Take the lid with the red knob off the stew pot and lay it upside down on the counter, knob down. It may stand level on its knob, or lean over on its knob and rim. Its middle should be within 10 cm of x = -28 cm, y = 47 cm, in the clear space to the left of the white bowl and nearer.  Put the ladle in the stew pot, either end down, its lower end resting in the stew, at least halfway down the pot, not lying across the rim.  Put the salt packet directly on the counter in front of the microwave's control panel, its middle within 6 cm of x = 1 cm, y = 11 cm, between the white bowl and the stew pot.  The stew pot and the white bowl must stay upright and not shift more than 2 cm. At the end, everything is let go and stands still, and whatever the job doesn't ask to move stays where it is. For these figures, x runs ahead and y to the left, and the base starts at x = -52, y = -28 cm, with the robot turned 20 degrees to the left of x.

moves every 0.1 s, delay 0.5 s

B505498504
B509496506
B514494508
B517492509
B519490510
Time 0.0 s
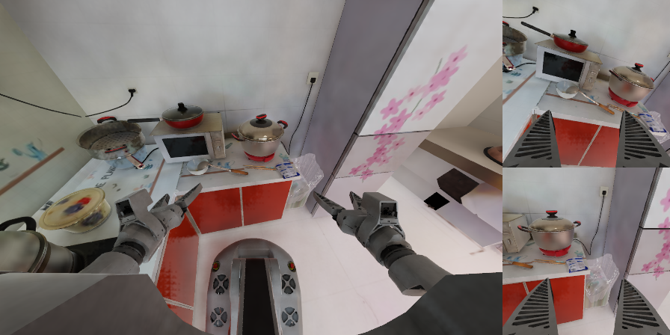C542 R574603331502538593600499499119e550557169 L441600329498536593594470514119e458556167 E500542

B520489509
B520489509
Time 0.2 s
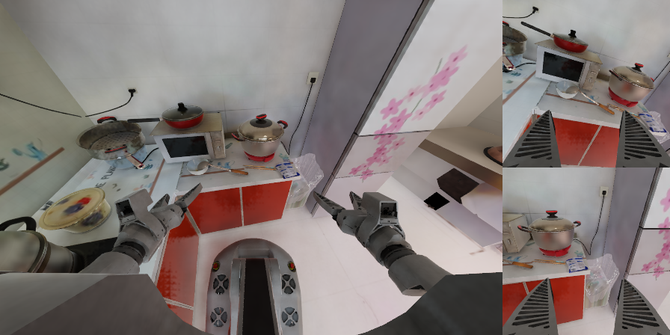C542 R574603332502538593600499499119e550557169 L441600329498536593594470514119e458556168 E500542

B520489509
B520489510
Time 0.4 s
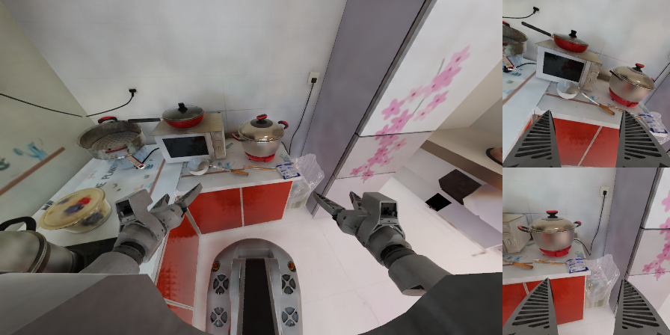C542 R569602331502538593600499498119e544556169 L435600330498536593594470513119e452556168 E500542

B520490510
B520490510
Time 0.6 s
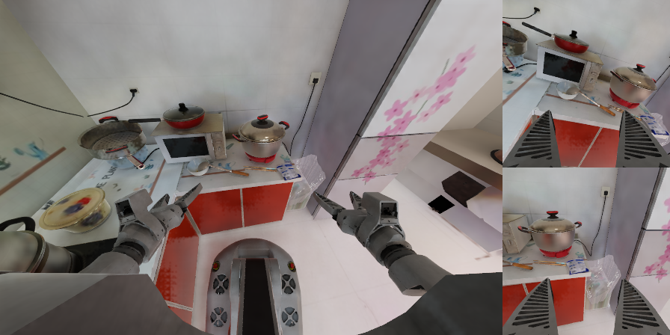C542 R576605334501538593600499499119e553559172 L442602331497536593594470515119e461559170 E500542

B520490509
B520489509
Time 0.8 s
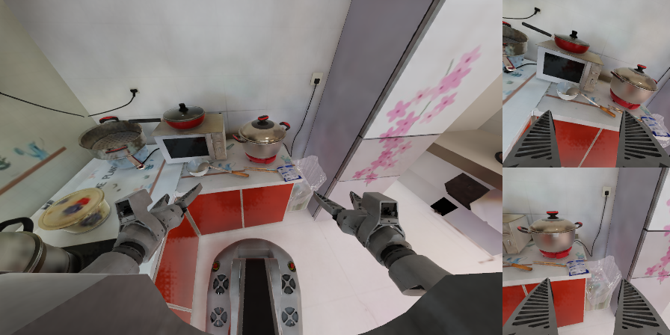C542 R571605333501538593600499499119e548560170 L437603330497536593594470515119e456559168 E500542

B520489509
B520489510
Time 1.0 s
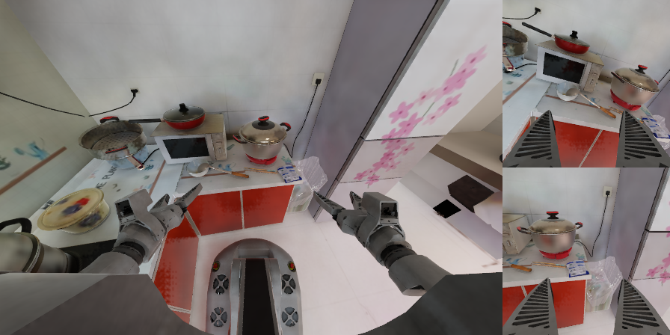C541 R573603336501538593600499500119e550557173 L439601332497536593594470515119e458557170 E500542

B520489509
B520489510
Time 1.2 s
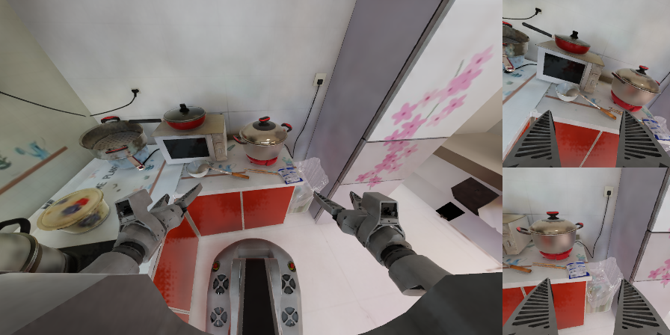C541 R573604336501538593600499500119e550558174 L439602333497536593594470515119e458558172 E500542

B520489510
B520489509
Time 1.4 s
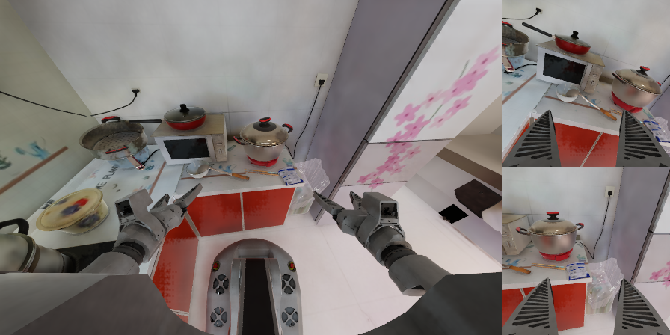C542 R570604330502538593600499498119e546558167 L436602328498536593594470514119e453558166 E500542

B520489509
B520490509
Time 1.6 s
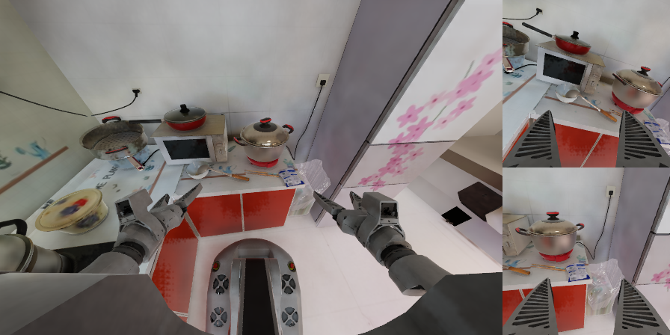C542 R572604335502538593600499499119e548558173 L438602333498536593594470514119e455558171 E500542

B520490509
B520490510
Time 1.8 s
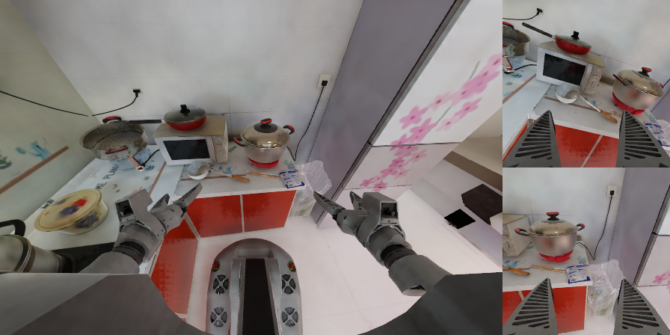C541 R573605338503538593600499498119e547559176 L439603337499536593595470513119e454559175 E500542

B520489510
B520489510
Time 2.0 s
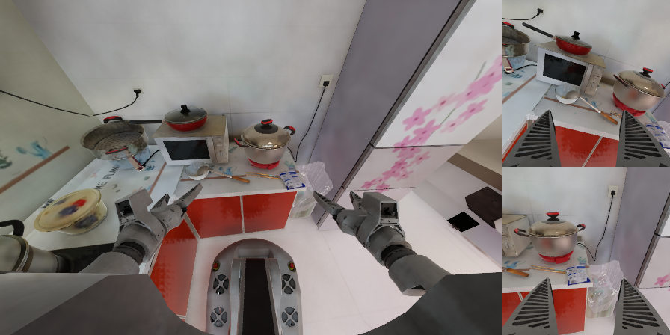C542 R574604340501538593600499500119e552558177 L440602336497536593594470515119e460558174 E500542

B520489509
B520489509
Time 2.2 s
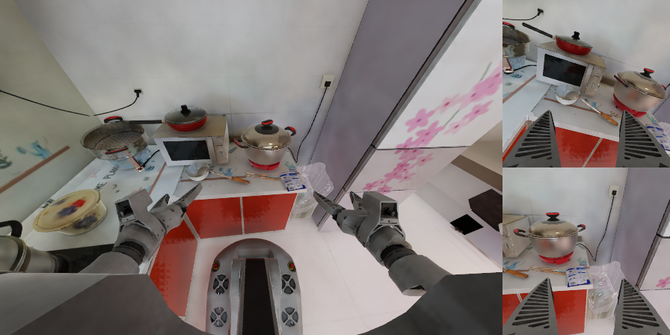C541 R576603334501538593600499499119e553557171 L442601331497536593594470514119e460557170 E500542

B520489509
B519489510
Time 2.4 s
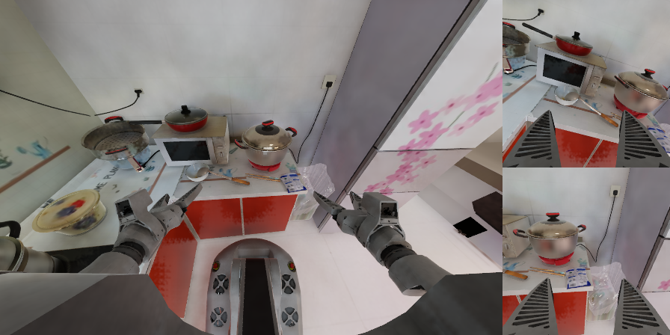C541 R576602333502538593600499498119e551556171 L442600331498536593594470513119e459556169 E500542

B519489510
B519489509
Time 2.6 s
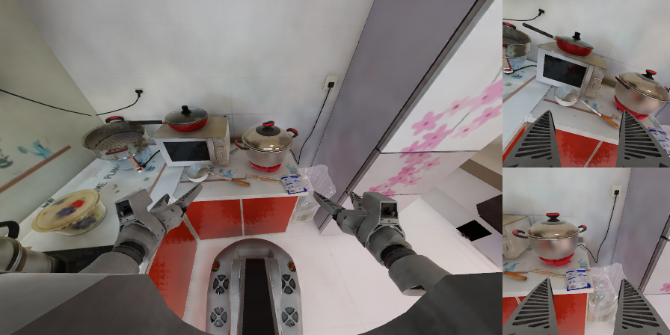C542 R575604335501538593600499500119e553558172 L441602331497536593594470515119e461558169 E500542

B520490509
B520490509
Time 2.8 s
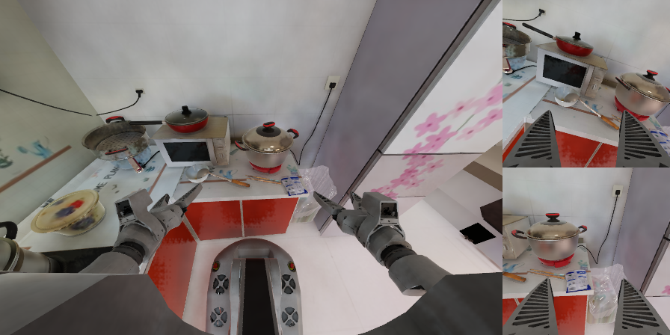C541 R577603338501538593600499499119e553557176 L443601336498536593594470514119e461557174 E500542

B520490509
B520489510
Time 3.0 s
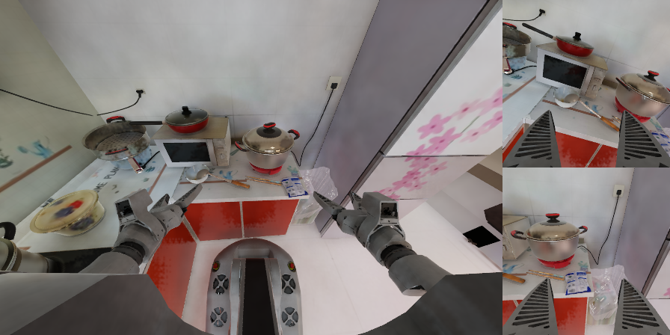C542 R575603335502538593600499498119e550557173 L441601333498536593594470513119e457557171 E500542

B520489510
B520489510
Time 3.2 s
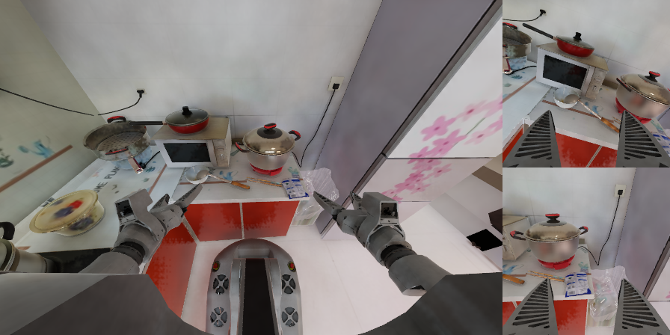C541 R573601335502538593600499499119e548556172 L439599333498536593594470514119e456555171 E500542

B520489510
B520489509
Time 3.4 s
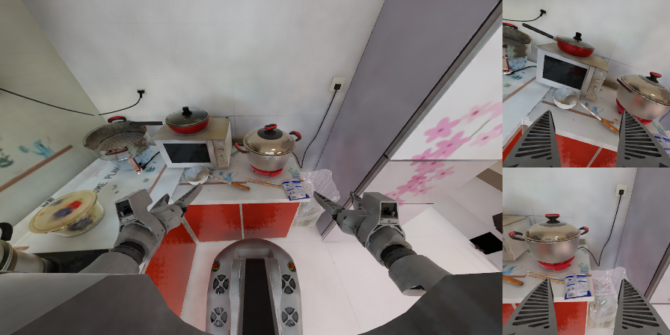C542 R575605336501538593600499500119e552559173 L441603333497536593594470515119e460559171 E500542

B519489509
B519489509
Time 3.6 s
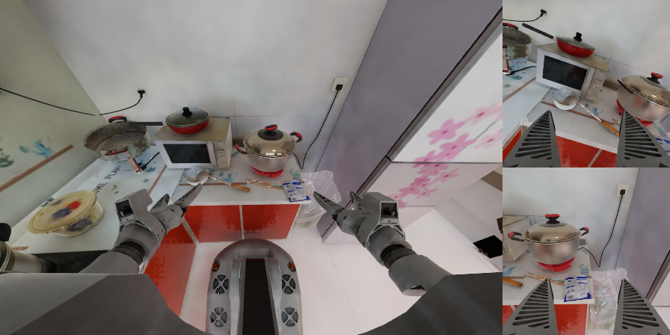C542 R574607332502538593600499498119e549561169 L440605330498536593594470513119e457561168 E500542

B519489509
B520489509
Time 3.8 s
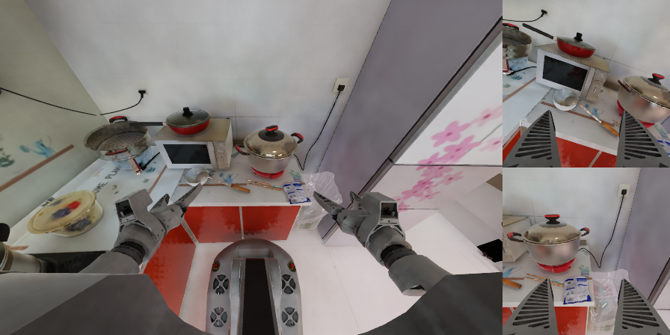C541 R573603334501538593600499499119e549557171 L439601331497536593594470514119e457557169 E500542

B515492507
B511494504
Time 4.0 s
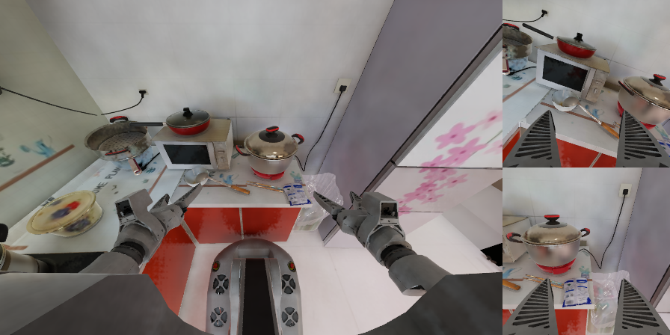C542 R575604334502538593600499498119e549559172 L441602333499536593594470513119e457558171 E500542

B506496502
hold
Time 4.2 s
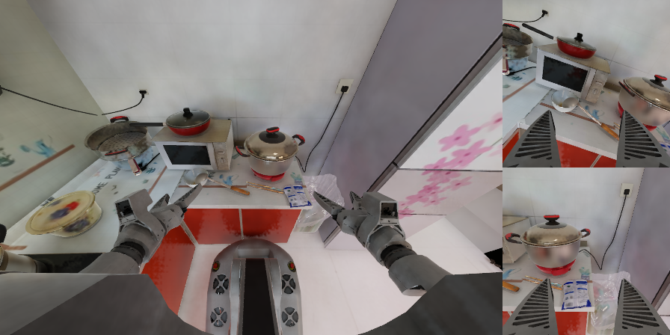C542 R570603331501538593600499500119e547557169 L436601328497536593594470515119e455557166 E500542

hold
hold
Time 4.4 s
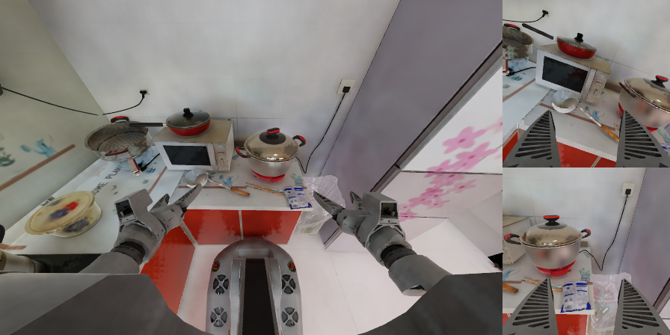C541 R571602337501538593600499500119e548556174 L437600334497536593594470515119e456556172 E500542

hold
L508499510501502501500
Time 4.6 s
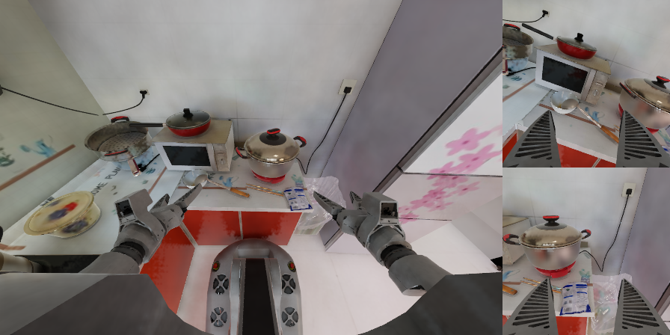C542 R574604334502538593600499498119e549558171 L440602332498536593594470513119e456558170 E500542

L515498520503504502500
L522498530504506504500e465533519
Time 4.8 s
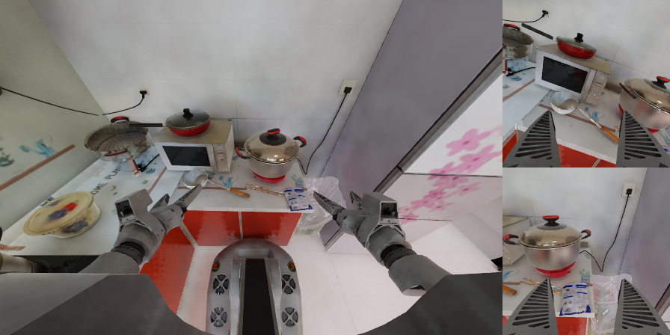C542 R574604333502538593600499498119e549558171 L440602332498536593594470513119e456559170 E500542

L526497536505507505500e460538526
L536494545507509505500
L539494551508510506500
L540493555508510507500
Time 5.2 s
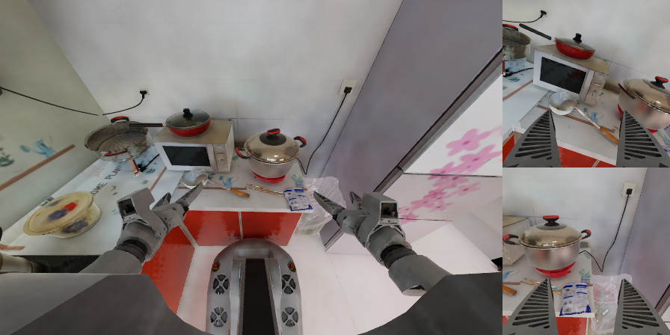C542 R574604333502538593600499498119e549558171 L442602334500535594595470512119e455561171 E500542

L540492556508510507500
L540491557508510507500
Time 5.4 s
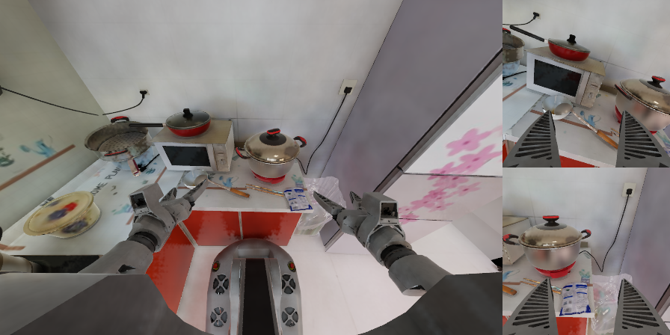C542 R574604333502538593600499498119e549558171 L446602340502532595596472507119e449567175 E500542

L540491557509511507500
L541490557509510507500
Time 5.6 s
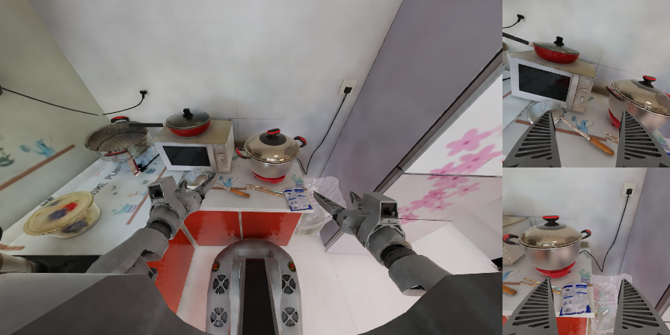C542 R574604333502538593600499498119e549558171 L454601349507528596597475500119e444576183 E500542

L540489557509509507500
L542490555508506506500
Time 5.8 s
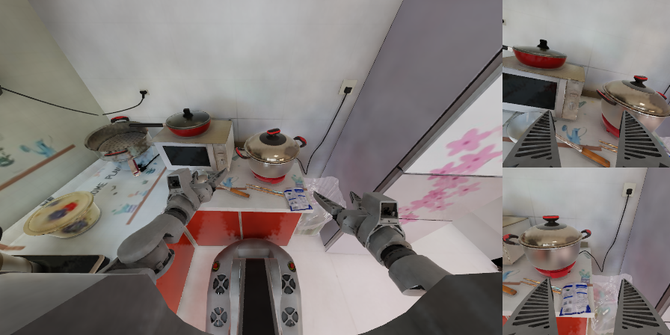C542 R574604333502538593600499498119e549558171 L462600359513524596598480492119e440585193 E500542

L543491553507503505500
L545493550506498503500
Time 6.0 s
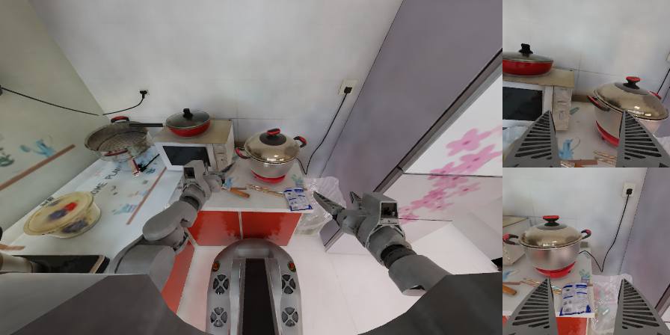C542 R574604333502538593600499498119e549558171 L470600370519520596597484484119e437592206 E500542

L545494548506495502500
L549495545505491501500
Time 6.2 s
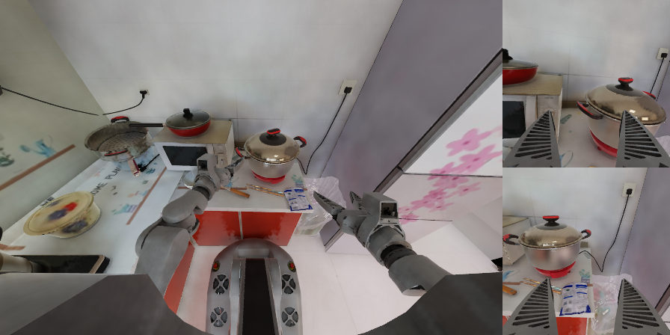C542 R574604333502538593600499498119e549558171 L479599380525515596597490476119e435597218 E500542

L550496543504488500500
L550496538504488499500
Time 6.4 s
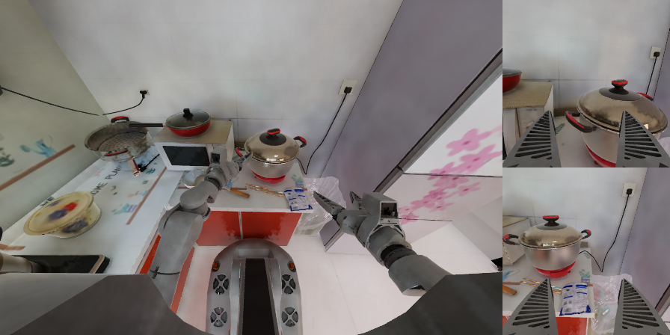C542 R574604333502538593600499498119e549558171 L488599390529512595596495472119e436600230 E500542

L547496535504488499500e539482556
L540495529503490499500e528480554
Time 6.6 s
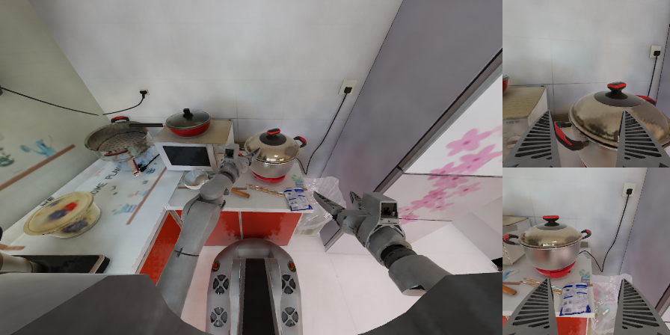C542 R574604333502538593600499498119e549558171 L498599399527509596596498473119e441601240 E500542

L530494526502493500500
L519494519502495500500
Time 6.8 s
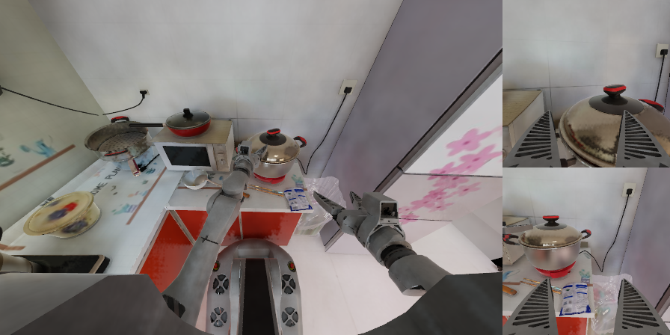C542 R574604333502538593600499498119e549558171 L507599408520507598598500480119e450601250 E500542

L515495512502497499500
L507496506e500491519
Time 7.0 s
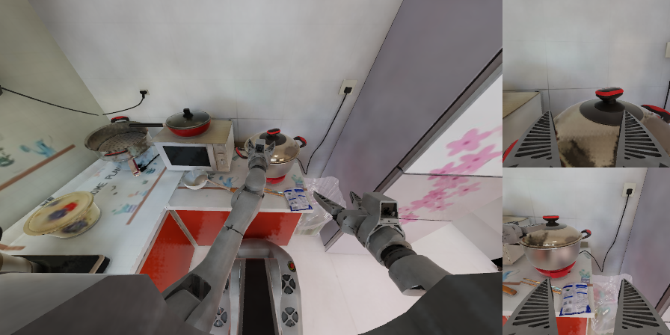C542 R574604333502538593600499498119e549558171 L517600414511505599599500489119e459599259 E500542

L502496503e495495512
L495497503
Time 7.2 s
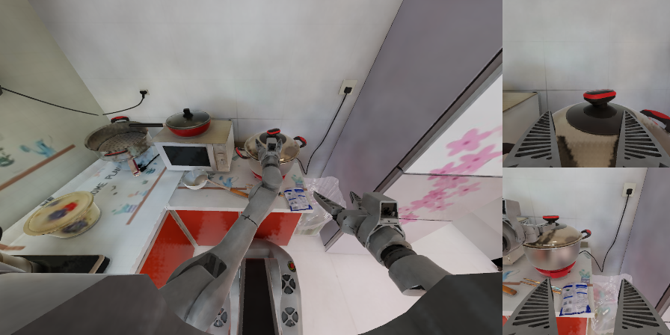C542 R574604333502538593600499498119e549558171 L525600419505503600600500495119e465595269 E500542

L496499502
L497499502
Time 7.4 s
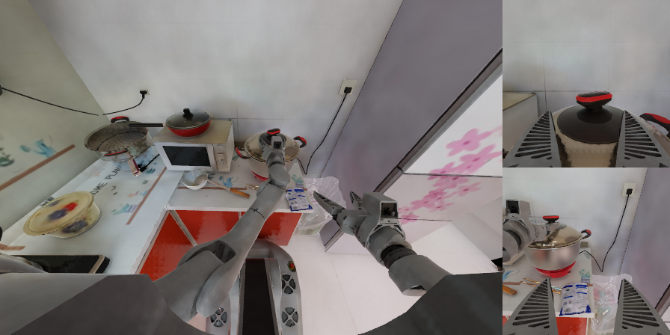C542 R574604333502538593600499498119e549558171 L528600422502503600600499498119e468592274 E500542

L497499502
L498500501
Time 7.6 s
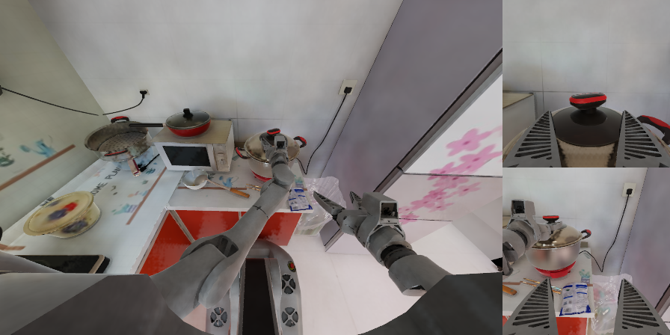C542 R574604333502538593600499498119e549558171 L531599423502502600600498498119e469590277 E500542

L498501501
hold
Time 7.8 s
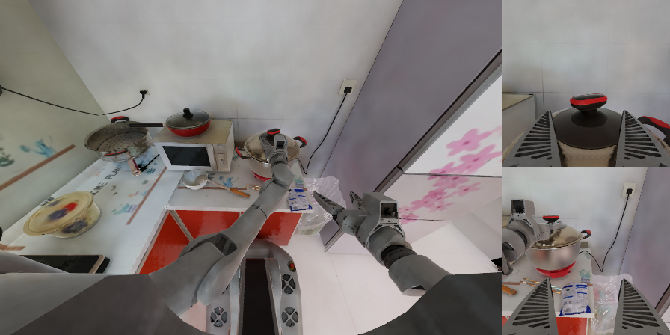C542 R574604333502538593600499498119e549558171 L531599423502501600600499498119e468590278 E500542

hold
hold
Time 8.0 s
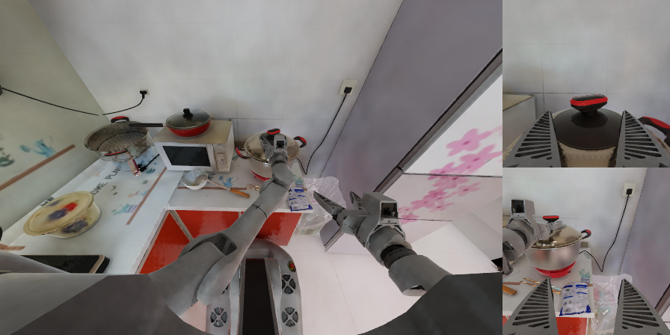C542 R574604333502538593600499498119e549558171 L530598423502501600600499498119e468590278 E500542

hold
L503501509499500501495
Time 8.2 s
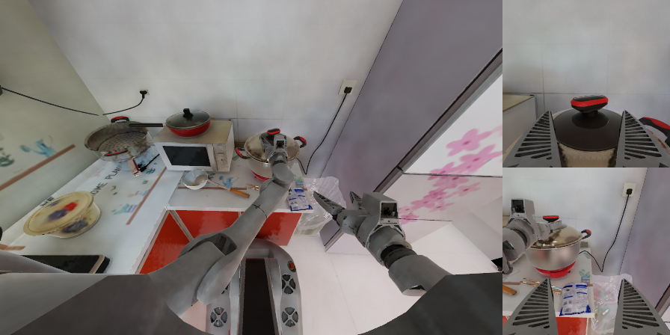C542 R574604333502538593600499498119e549558171 L530598423501501600600499499119e468590278 E500542

L505501518499500501495
L507499526500500500484
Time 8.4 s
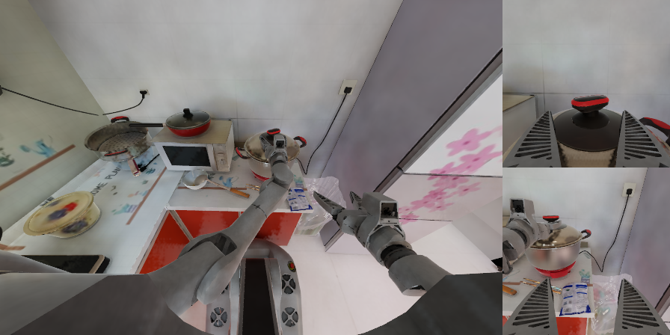C542 R574604333502538593600499498119e549558171 L530598423501501600600499499119e468590278 E500542

L506496530501500499487e502472540
L505494524501501499489e498475535
L499491519
L499494510502500501460
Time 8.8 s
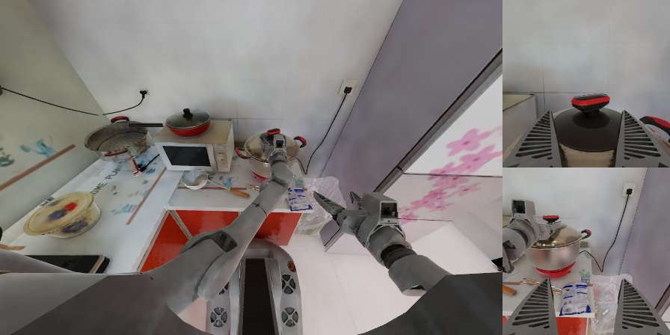C542 R574604333502538593600499498119e549558171 L530600426501502600600500499115e468588280 E500542

L502497503501500500460
L502497500501500500460
